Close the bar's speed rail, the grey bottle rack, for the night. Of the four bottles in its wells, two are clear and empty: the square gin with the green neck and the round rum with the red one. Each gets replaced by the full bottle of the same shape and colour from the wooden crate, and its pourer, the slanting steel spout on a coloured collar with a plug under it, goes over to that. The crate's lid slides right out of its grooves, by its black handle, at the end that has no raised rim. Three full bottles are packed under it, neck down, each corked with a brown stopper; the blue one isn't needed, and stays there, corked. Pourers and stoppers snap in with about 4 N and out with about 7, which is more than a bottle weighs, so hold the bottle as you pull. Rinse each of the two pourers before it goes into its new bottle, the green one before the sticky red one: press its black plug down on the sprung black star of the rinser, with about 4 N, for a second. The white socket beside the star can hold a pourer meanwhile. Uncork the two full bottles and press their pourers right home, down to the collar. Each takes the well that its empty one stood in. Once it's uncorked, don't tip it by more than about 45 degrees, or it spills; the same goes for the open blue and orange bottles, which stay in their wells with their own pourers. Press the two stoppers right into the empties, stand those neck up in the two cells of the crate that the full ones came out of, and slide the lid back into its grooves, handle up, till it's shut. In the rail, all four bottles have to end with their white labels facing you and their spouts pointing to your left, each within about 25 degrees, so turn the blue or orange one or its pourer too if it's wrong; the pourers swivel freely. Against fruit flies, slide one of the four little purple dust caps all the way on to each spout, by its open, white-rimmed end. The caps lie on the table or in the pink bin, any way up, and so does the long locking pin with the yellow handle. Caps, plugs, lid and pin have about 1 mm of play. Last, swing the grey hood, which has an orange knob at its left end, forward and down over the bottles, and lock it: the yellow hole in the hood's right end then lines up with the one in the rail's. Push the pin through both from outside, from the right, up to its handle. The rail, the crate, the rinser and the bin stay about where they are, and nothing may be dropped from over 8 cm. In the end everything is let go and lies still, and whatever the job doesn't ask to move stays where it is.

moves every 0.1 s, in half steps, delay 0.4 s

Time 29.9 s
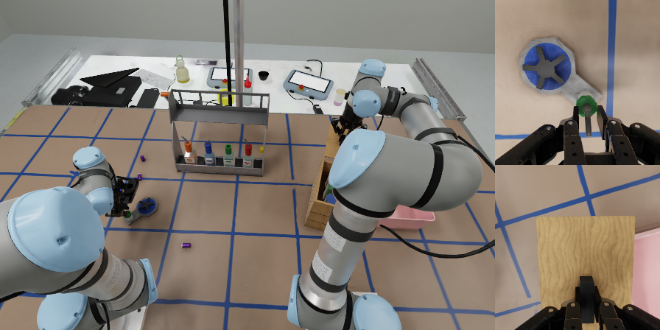C551 R600689438500600500595500469017 L389722372499600500494500400026

L498480500
L498482500
L498486500
L498486502
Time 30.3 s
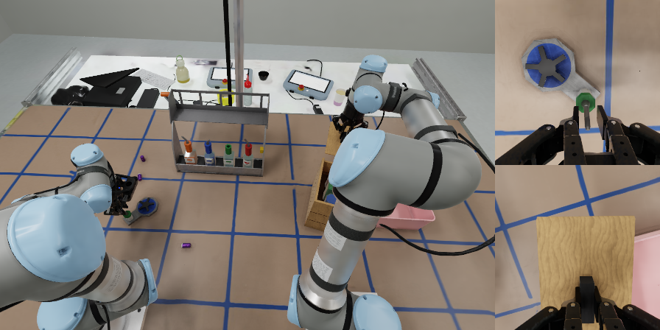C551 R600687439500600500595500469017 L389719372499600499494499400026

L498488502
L498488502
L500488500
L500490500
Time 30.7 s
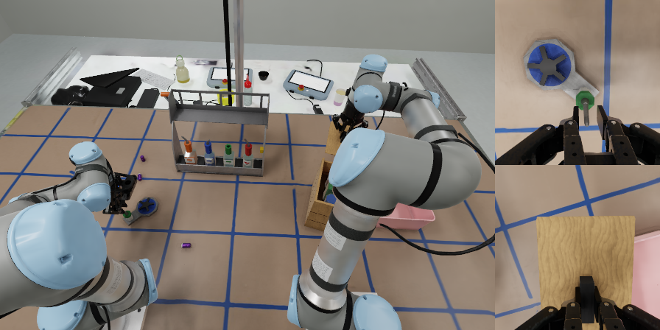C551 R600687439500600500595500469017 L389717372499600499494499400026

L500490500
L498490500
L498490500
L498488502
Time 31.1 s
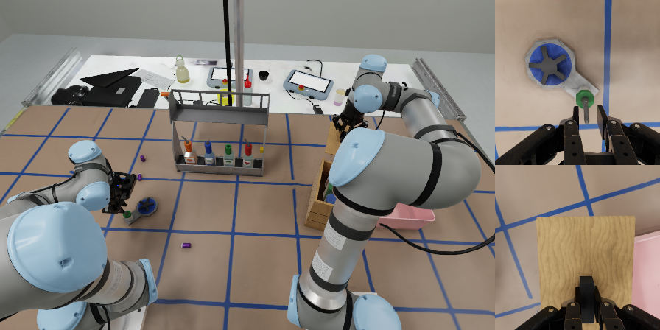C551 R600687440500600500595500469017 L389716372499600499494499400026

L498488502
L498488502
L498490500
L498492500
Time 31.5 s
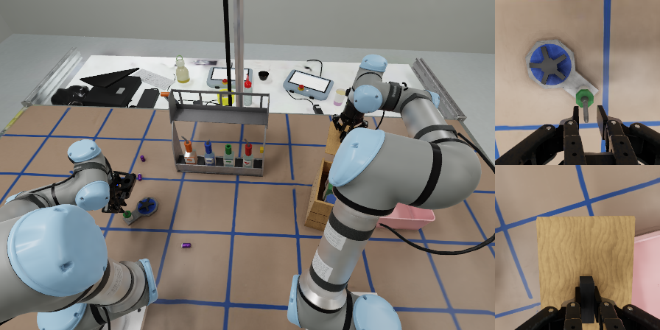C551 R600687440500600500595500469017 L389715372499600499494499400026

L498494500
hold
hold
hold
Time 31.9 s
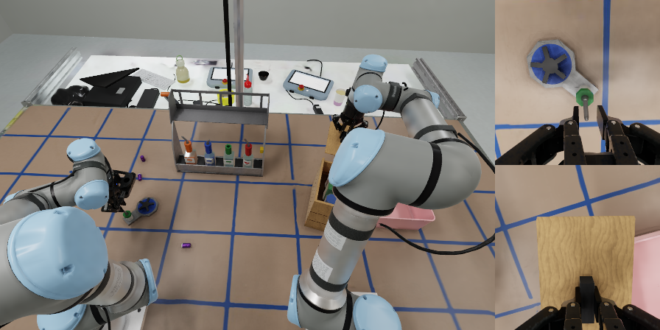C551 R600687440500600500595500469017 L389714372499600499494499400026

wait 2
R490524510
R459586530
R417666548
R378736555
R392704544
R384712534
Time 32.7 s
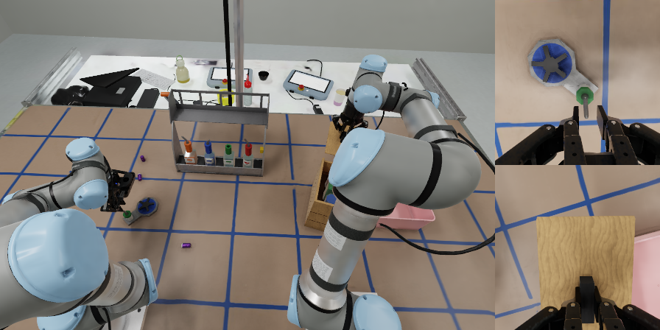C551 R600688440500600500595500469017 L389713372499600500494500400026

R402676518
R427628512
R452584505
R474548501
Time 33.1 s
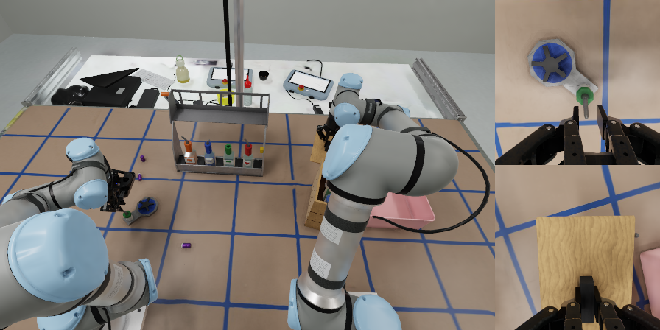C551 R589710446500600500595500469017 L389713372499600500494500400026

R486524501
R494514499
R496508499
R498506498
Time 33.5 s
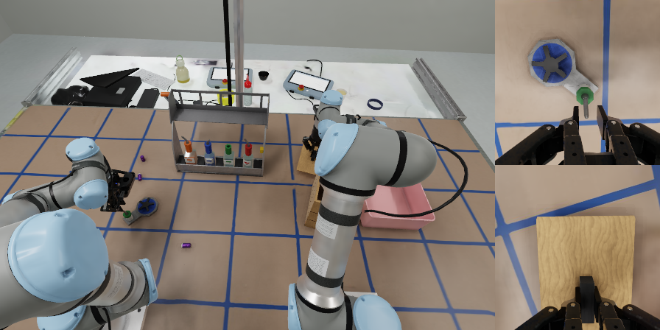C551 R579725448500600500595500469017 L389713372499600500494500400026

hold
hold
hold
hold
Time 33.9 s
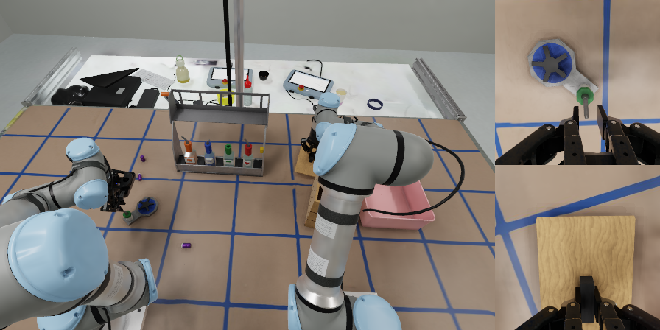C551 R578728448500600500595500469017 L389713372499600500494500400026

hold
R502506502
R502514502
R502522502
R502530500
R502528500
R502524500
R502518500
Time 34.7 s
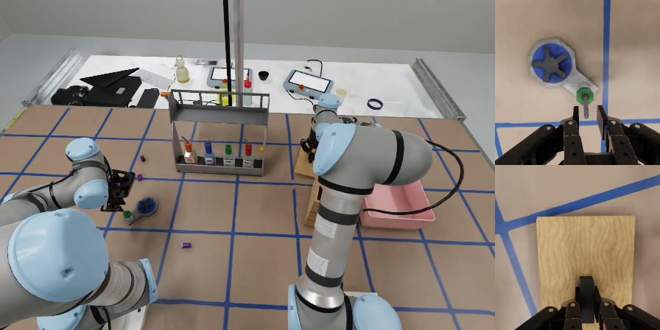C551 R578729448500600500595500469017 L389713372499600500494500400026

R500512500
R500508500
R500506500
R500504500500500500523
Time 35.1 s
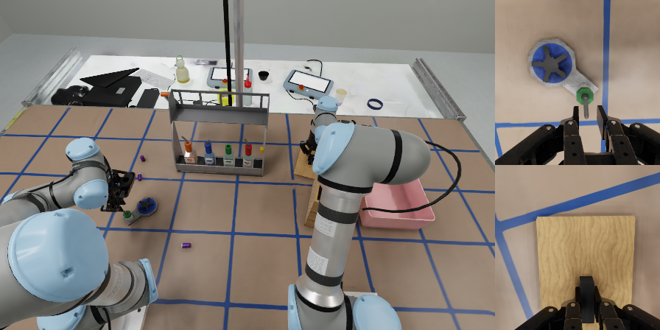C551 R578733448500600500595500469017 L389713372499600500494500400026

R502502500500500500523
R502502500500500500523
R502500500500500500523
R502488500500500500518
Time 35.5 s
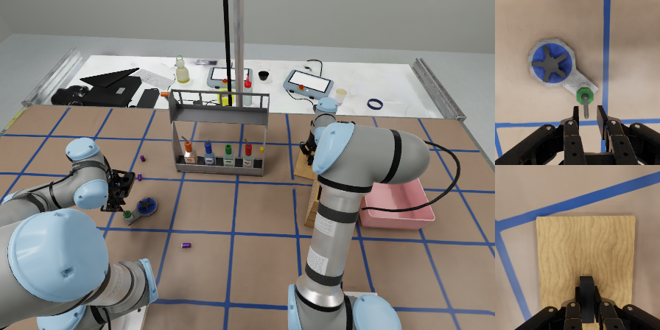C551 R578734448500600500595500469017 L389713372499600500494500400026

R500476502
R500464502
R500452502
R501444504
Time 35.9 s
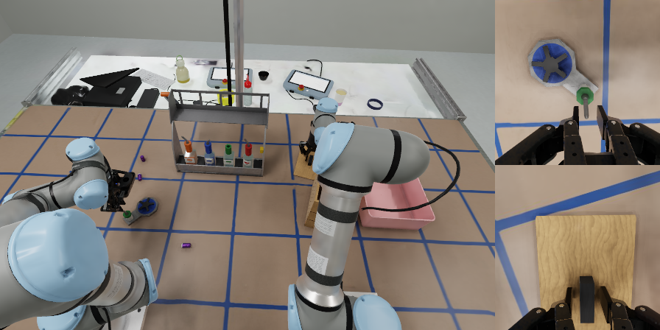C551 R578734448500600500595500469039 L389713372499600500494500400026

R500444502
R500442502
R500442502
R501442504
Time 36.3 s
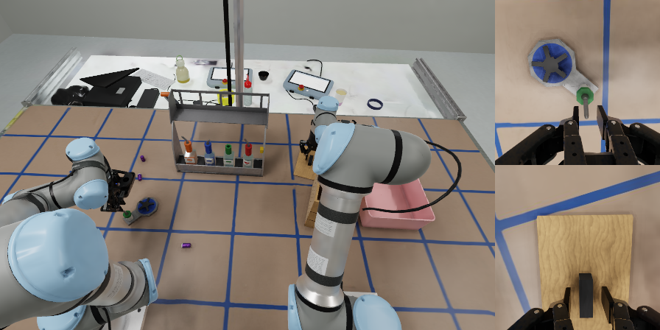C551 R578732447500600500595500469040 L389713372499600500494500400026

R501442504
R501442504
R500442502
R500442502
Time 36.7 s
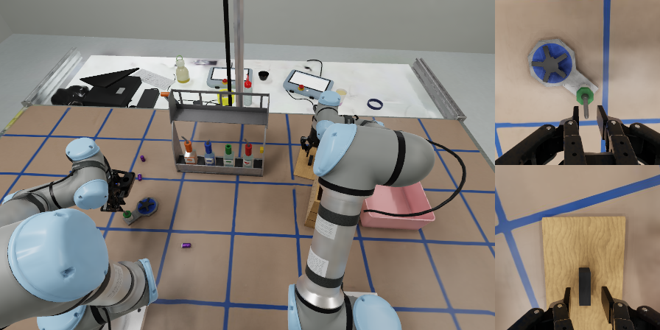C551 R578727447500600500595500469040 L389713372499600500494500400026

R500442502
R500442502
R500442502
R500454502
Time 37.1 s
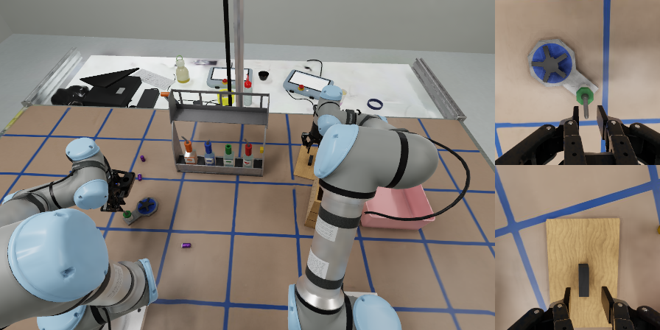C551 R578721448500600500595500469040 L389713372499600500494500400026

R500466502
R500476502
R498484502
R498488502
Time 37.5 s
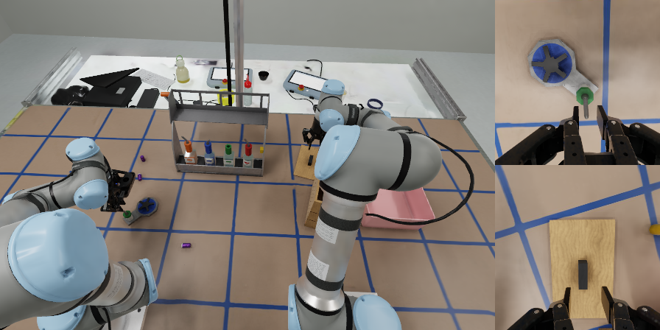C551 R578714448500600500595500469040 L389713372499600500494500400026

R498494502
hold
hold
hold
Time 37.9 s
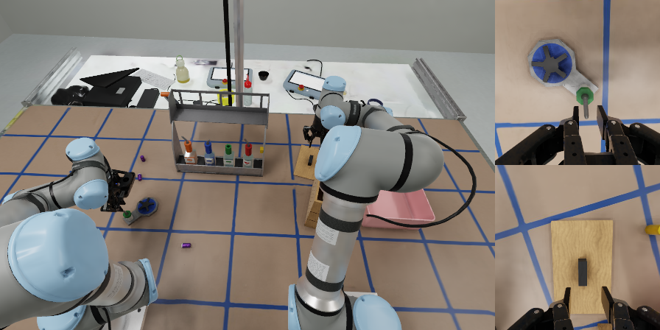C551 R578711448500600500595500469040 L389713372499600500494500400026

hold
hold
hold
hold
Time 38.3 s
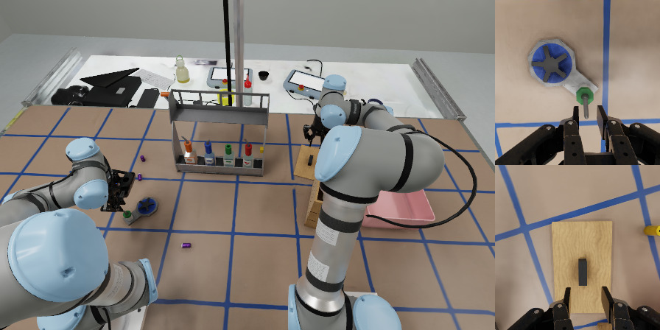C551 R578710448500600500595500469040 L389713372499600500494500400026

R502504498
R502504498
R502504498
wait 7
R502486487
R512454455
R523408402
R530362344
R534336286
R525368318
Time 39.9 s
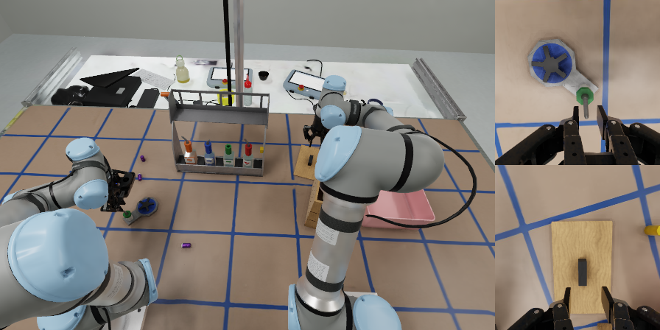C551 R578710447500600500595500469040 L389713372499600500494500400026

R518372289
R511388272
R505416316
R499428307
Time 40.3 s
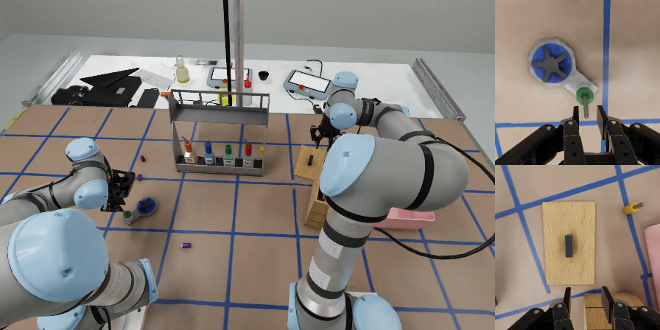C551 R581697432500600500595500469040 L389713372499600500494500400026

R494446324
R491460351
R492474394
R494486434
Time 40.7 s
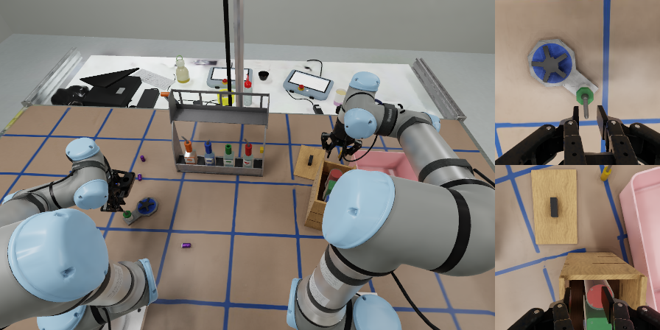C551 R583683407500600500595500469040 L389713372499600500494500400026

R496492466
R497496484
R499498492
R499498496
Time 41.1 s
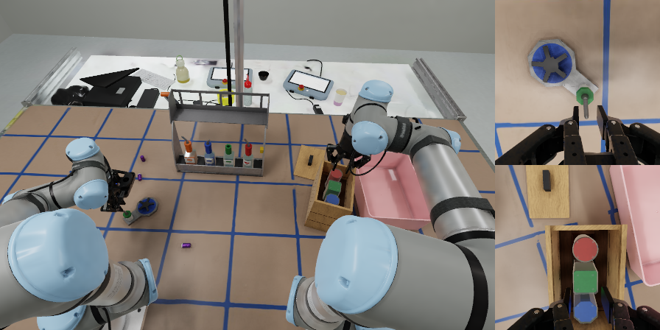C551 R583677389500600500595500469040 L389713372499600500494500400026

hold
hold
hold
hold
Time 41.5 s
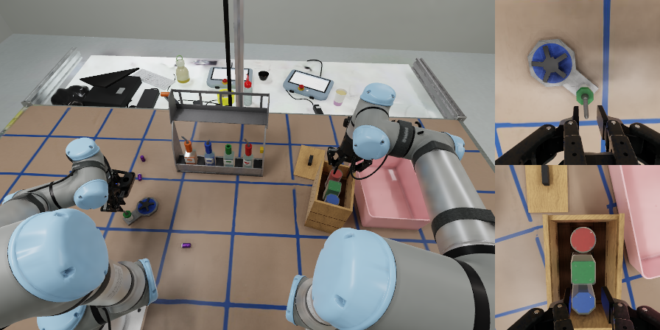C551 R582677385500600500595500469040 L389713372499600500494500400026

hold
R501512504500500500516
R501524504500500500516
R500528502500500500516
R498538500498500500516
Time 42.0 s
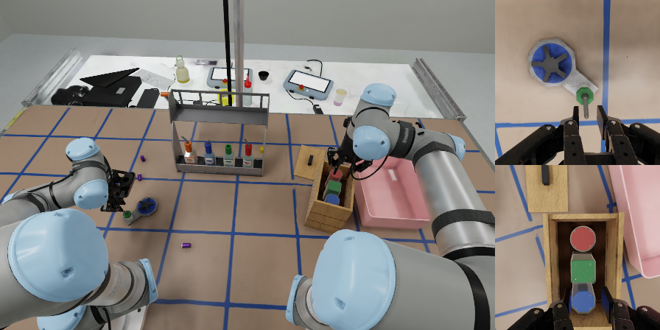C551 R582677385500600500595500469040 L389713372499600500494500400026

R498542500498500500506
R498540500
R500542500
R500544500
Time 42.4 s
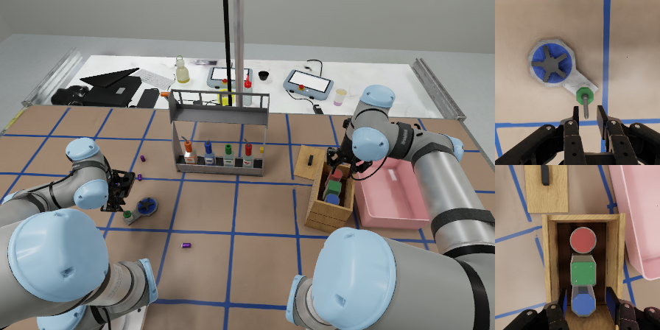C551 R583679386500600500595500469053 L389713372499600500494500400026

R500540498
R500542498
R500544498
R500540498
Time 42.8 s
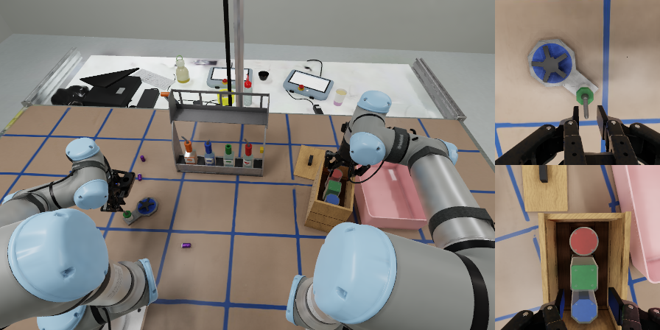C551 R582683386500600500595500469056 L389713372499600500494500400026

R500544498
R500544498
R500542500
R500542500
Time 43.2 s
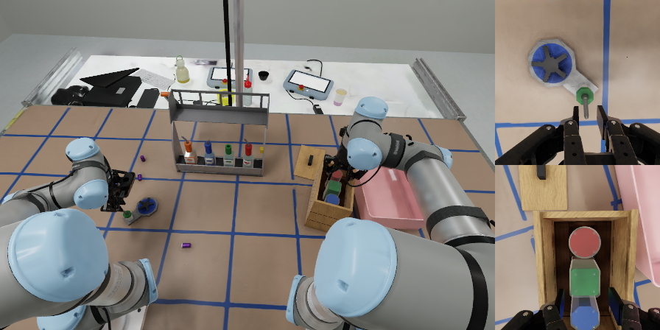C551 R582687386500600500595500469056 L389713372499600500494500400026

R500544500
R500540500
R500532498
R500526498
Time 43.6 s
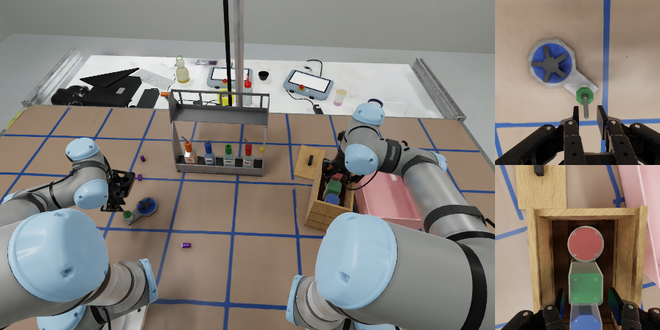C551 R582693386500600500595500469056 L389713372499600500494500400026

R500518498
R500514498
R500510498
R500506498
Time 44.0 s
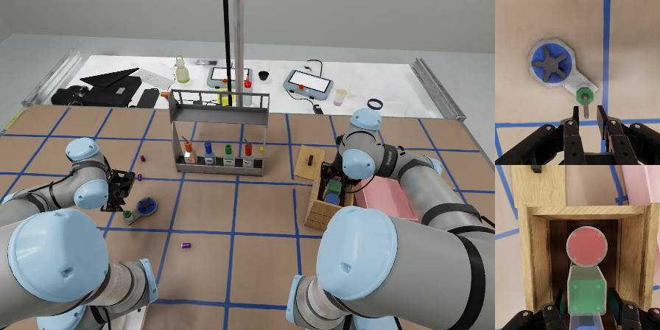C551 R582697386500600500595500469056 L389713372499600500494500400026

R500506500500500500460
R500504500500500500460
R500504500500500500460
hold
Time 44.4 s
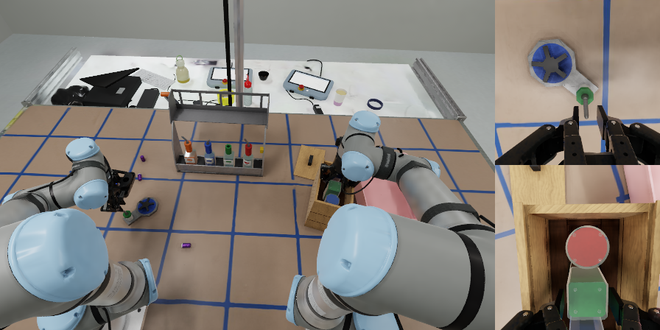C551 R582699386500600500595500469056 L389713372499600500494500400026

R500488500500500500460
R500476498500500500460
R500470498500500500460
R500460500
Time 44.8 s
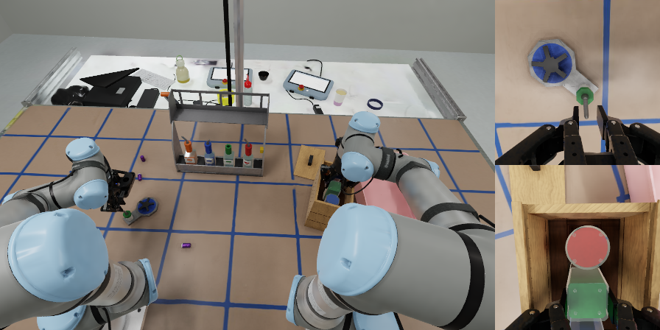C551 R582700386500600500595500469047 L389713372499600500494500400026

R500452502
R500454502
R500452502
R500450502
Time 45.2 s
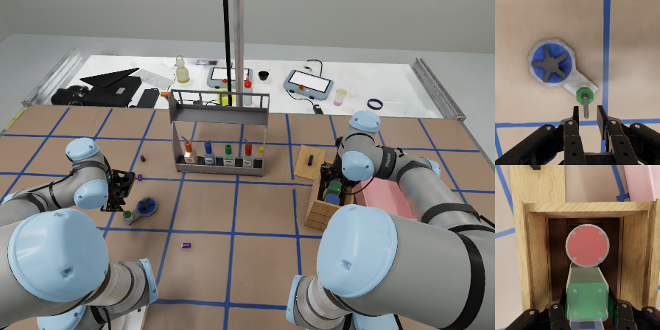C551 R582699385500600499595500469047 L389713372499600500494500400026

R500454502
R500452502
R500450502
R500452502
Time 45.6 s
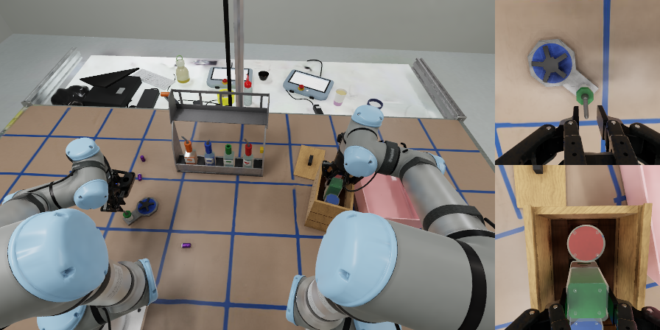C551 R582694385500600499595500469047 L389713372499600500494500400026

R500450500
R500450500
R500454500
R500452502
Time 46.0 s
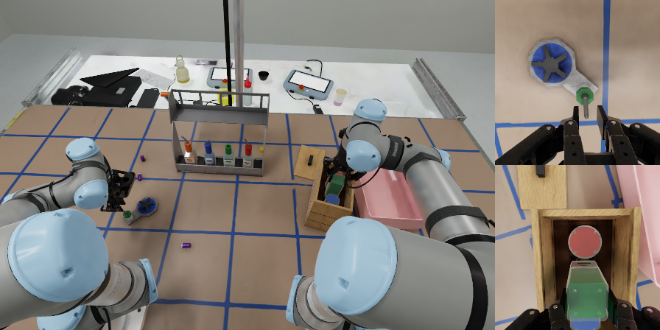C551 R582688385500600499595500469047 L389713372499600500494500400026

R500450502
R500452502
R500450500
R500450500
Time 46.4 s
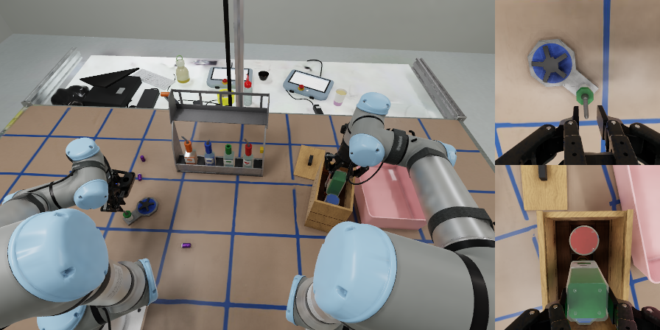C551 R582683385500600499595500469047 L389713372499600500494500400026

R500454500
R500452500
R500450500
R500452500
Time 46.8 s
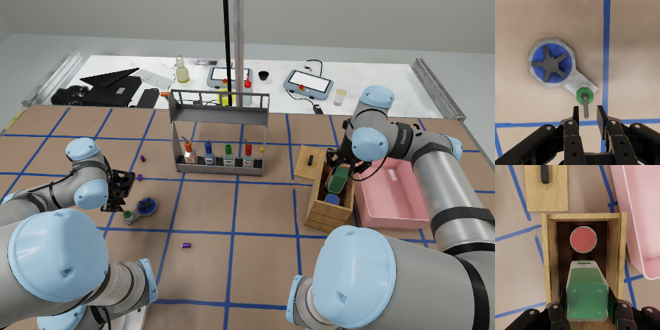C551 R582678385500600499595500469047 L389713372499600500494500400026

R500450502
R500450502
R500452502
R500452500
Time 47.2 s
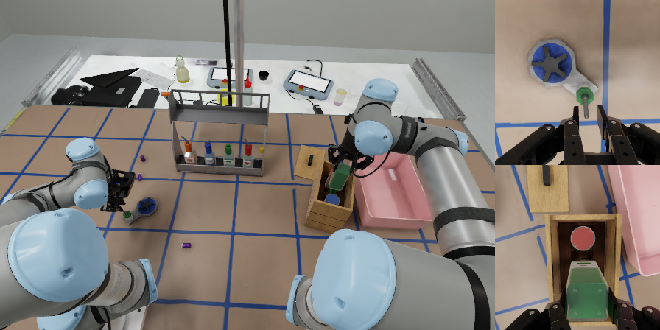C551 R582673385500600499595500469047 L389713372499600500494500400026

R500450500
R500454500
R500452500
R500450500
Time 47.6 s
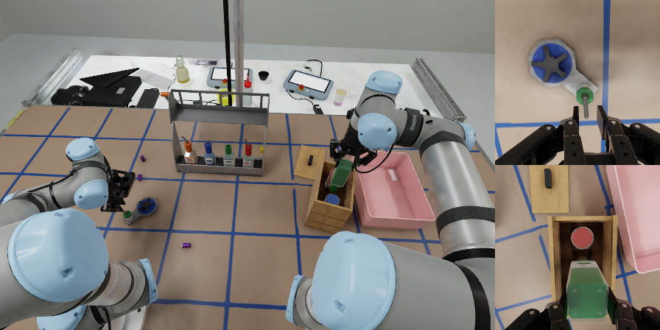C551 R582669385500600499595500469047 L389713372499600500494500400026

R500452500
R500450500
R500450500
R500452500
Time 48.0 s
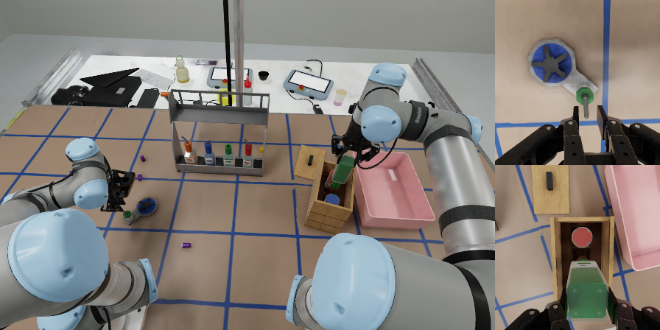C551 R582663386500600499595500469047 L389713372499600500494500400026

R500450500
R500450498
R500452498
R496452499
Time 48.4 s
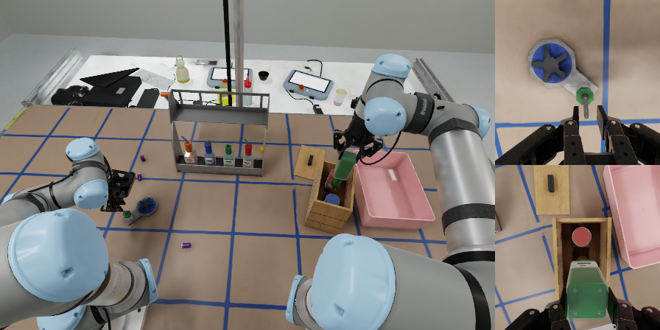C551 R582658386500600499595500469047 L389713372499600500494500400026

R494450499
R492454501
R486456501
R480458502
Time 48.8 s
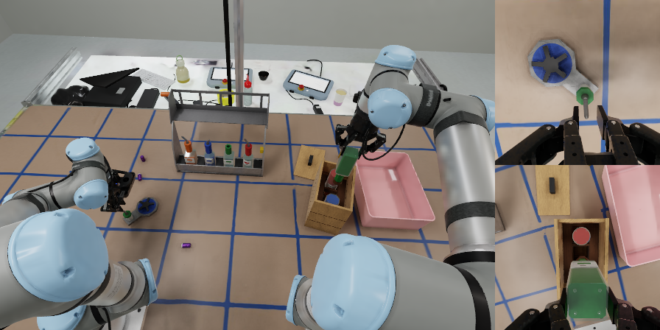C551 R582653386500600499595500469047 L389713372499600500494500400026

R478462502
R474462503
R472462503
R472466505
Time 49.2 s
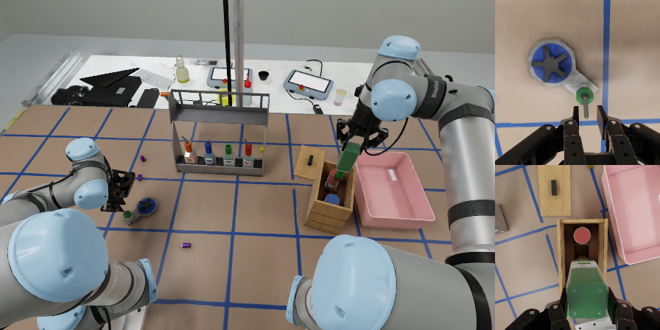C551 R582648386500600500595500469047 L389713372499600500494500400026

R471464505
R470464504
R472466503
R472464503
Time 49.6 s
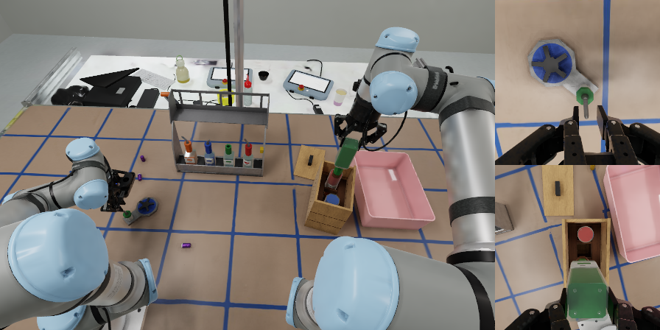C551 R579643386500600500595500469047 L389713372499600500494500400026

R470464504
R472466503
R470464504
R470464504
